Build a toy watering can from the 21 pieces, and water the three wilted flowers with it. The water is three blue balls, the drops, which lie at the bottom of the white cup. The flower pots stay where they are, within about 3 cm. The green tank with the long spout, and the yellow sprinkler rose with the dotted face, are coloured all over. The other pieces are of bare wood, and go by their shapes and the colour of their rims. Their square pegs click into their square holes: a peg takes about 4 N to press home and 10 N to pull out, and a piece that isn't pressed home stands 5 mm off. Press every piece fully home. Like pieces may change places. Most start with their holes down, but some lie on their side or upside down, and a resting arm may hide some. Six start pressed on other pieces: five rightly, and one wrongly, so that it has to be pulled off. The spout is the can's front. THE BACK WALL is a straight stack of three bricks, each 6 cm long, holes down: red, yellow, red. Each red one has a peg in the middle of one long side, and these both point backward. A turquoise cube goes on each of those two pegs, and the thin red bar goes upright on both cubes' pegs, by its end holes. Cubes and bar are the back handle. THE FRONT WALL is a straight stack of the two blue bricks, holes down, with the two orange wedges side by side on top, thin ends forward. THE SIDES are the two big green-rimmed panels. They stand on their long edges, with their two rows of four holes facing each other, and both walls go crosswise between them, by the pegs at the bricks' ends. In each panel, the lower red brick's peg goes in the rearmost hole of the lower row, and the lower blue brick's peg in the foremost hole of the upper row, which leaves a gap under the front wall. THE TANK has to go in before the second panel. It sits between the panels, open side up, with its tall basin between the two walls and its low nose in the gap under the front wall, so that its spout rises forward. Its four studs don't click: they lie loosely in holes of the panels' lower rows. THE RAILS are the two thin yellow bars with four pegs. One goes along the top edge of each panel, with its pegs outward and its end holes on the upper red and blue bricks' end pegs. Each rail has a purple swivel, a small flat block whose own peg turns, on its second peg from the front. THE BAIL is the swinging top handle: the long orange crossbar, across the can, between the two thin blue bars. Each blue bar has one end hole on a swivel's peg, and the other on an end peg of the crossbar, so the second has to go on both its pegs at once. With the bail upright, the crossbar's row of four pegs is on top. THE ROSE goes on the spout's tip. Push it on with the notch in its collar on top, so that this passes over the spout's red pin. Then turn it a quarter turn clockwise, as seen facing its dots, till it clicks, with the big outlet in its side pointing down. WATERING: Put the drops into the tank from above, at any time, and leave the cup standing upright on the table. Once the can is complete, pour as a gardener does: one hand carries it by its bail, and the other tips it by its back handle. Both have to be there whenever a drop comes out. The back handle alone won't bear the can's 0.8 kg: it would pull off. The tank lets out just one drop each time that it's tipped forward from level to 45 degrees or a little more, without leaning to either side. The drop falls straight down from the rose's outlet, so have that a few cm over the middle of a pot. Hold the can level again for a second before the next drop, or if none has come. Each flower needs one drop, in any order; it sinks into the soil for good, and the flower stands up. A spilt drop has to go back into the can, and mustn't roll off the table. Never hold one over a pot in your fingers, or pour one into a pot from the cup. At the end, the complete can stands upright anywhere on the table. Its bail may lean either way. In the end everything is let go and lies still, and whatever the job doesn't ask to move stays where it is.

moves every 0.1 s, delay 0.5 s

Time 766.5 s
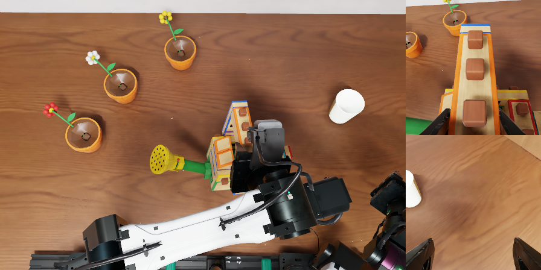C570 R605674284552558562577499436061 L521659301483559579598515510031

L454483516493501501490
L453486514492502500490
L454491511490504500490
L455495509489505499490
L457496505489507497490
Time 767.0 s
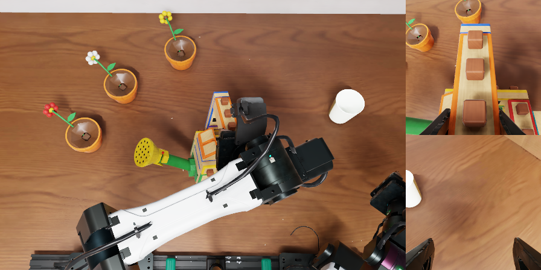C570 R605674284552558562577499436061 L513661308476568569597521513031

L457496503489508495490
L459495500490510493490
L460495498490511491490
L463495496492513489490
L466495494493515487490
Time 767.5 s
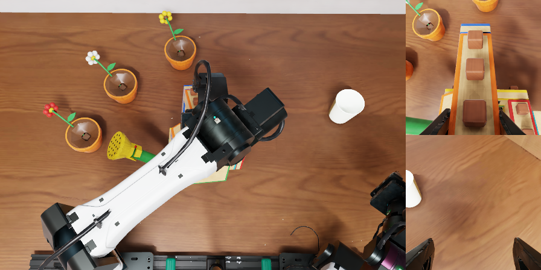C570 R605674284552558562577499436061 L497661315477580555597520512031

L470493491496517485490
L473492489498519484490
L478490488502520483490
L483488488505521482490
L488485488509522483490
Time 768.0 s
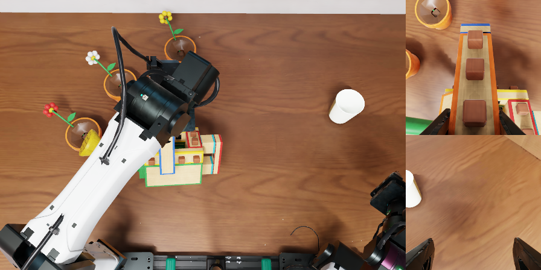C570 R605674284552558562577499436061 L479662318487589543599511506031

L492483487512523483490
L495481487515523484490
L497479488517522485490
L500478488520522486490
L503476489522521487490
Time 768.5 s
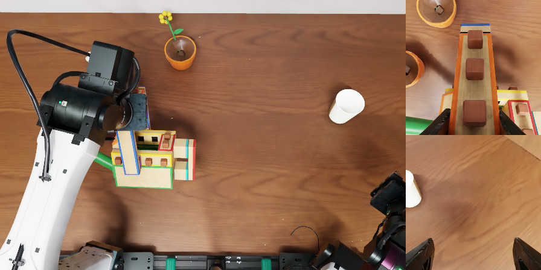C570 R605674284552558562577499436061 L463660317506591541600496495031

L505474488524521489490
L507472489525521490490
L508470489527520492490
L509469489528520494490
L511469489528519495490
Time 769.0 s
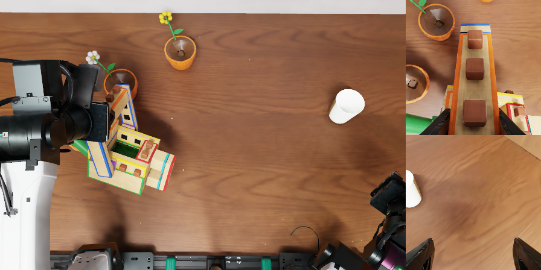C570 R605674284552558562577499436061 L450656314523582552597486478031

L513469489528519496490
L516471492526518497490
L518472493524517497490
L520475494520516496490
L520477495517514496490
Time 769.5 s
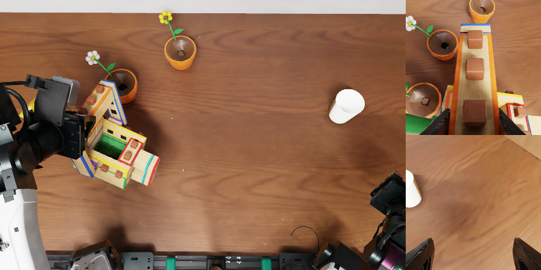C570 R605674284552558562577499436061 L443652310530569566594491466031

L521479496515513495490
L521481497513512495490
L521481497513511494490
L520482497512510494490
L520482497512510494490
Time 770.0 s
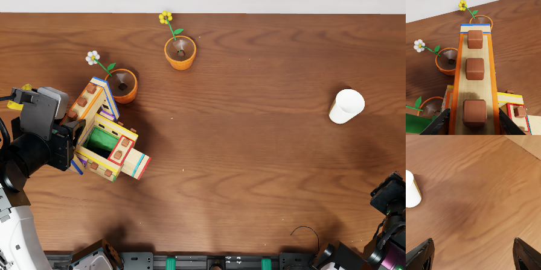C570 R605674284552558562577499436061 L441648308533560573591499459031

L520481497512510494490
L520481497512510494490
L520481497512510494490
L520481497512510494490
R498499504500498500500 L520481497512510495490
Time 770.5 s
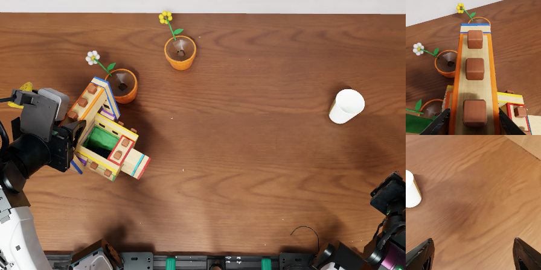C570 R605674284552558562577499436061 L442649308534559573591500458031

R496498507501496500500 L519482498511510494490
R489496519501490500514 L517485499509509494490
R482496529501484499514 L515489500507508494490
R470495542501477499506 L514489499506508494490
R462493547502473499500 L514489499506508494490
R451494549502470499500 L514489499506508494490
R443493547503469499500 L514489499506507494490
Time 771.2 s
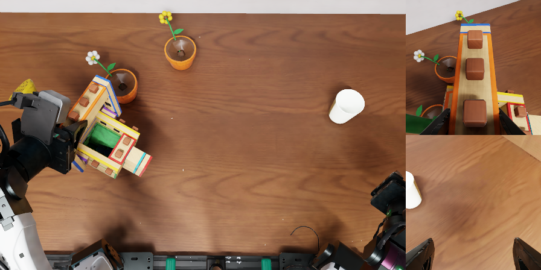C570 R605673285551557564578499438068 L443646307536556575590502456031

R435492542503468499500 L514489499506507494490
R431493537503469500500 L514489499506507494490
R427492529503470500500 L514489499506507494490
R424491523504470500500 L514489499506507494490
R423489515505471500500 L514489499506507494490
